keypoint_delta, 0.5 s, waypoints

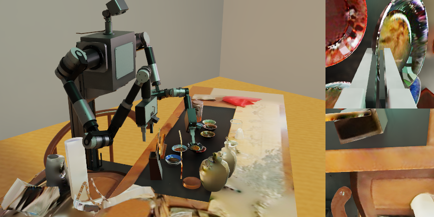R -67 650 1435, 3 100 1, -33 2 -94, 82. L 164 800 1677, 10 73 -67, 3 -68 -73, 1. Camera 876, 0 34 94, 100 0 0

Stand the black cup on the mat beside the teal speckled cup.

R500500500500501500500500500 L472515388502501502504495495
